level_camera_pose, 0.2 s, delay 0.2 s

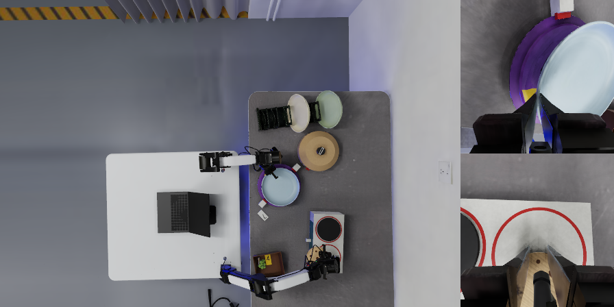R 474 1893 -534, 50 87 0, 0 0 -100, 22. L 180 1930 -95, 28 88 -39, 51 -48 -71, 3. Camera 2005, -1 100 0, 100 1 0
R619973117550587500500500400022 L545982226528588461551452429003

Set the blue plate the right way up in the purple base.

R616974116548588501501500400023 L545984227526590464553455428000
